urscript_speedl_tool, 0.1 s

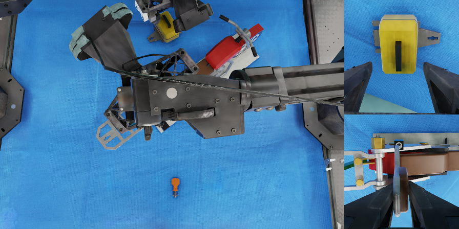R -16 442 134, -1 94 34, 77 -21 61, 10. L 10 588 380, -1 100 1, -87 0 -50, 54. Camera 675, 4 98 19, 100 -4 0

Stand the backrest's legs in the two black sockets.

speedl(in_tool([0.007, 0.010, 0.003, 0.00, 0.00, 0.00]), a=5) # right
rq_move(255) # right
speedl(in_tool([0.000, 0.000, 0.000, 0.00, 0.00, 0.00]), a=5) # left
rq_move(36) # left
